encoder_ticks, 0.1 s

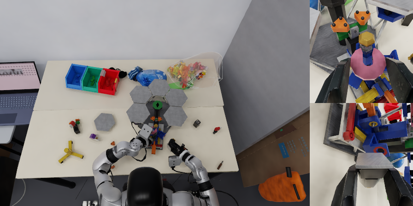R joints 3 -46 -3 -26 -25 -14 37, 274 -122 86, 67 61 -41, 50 3 87, 28. L joints -62 35 -35 -18 -93 54 47, 334 -24 138, 70 -50 -51, -58 -81 1, 42. Camera -16 -21 1102, 47 -2 -88, -1 -100 1
2084,1526,2010,1755,1769,1889,2466,28,1346,2441,1648,1839,990,2666,2586,42

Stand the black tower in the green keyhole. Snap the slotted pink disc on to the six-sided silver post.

2084,1526,2010,1755,1769,1889,2466,0,1343,2440,1647,1847,996,2666,2577,0
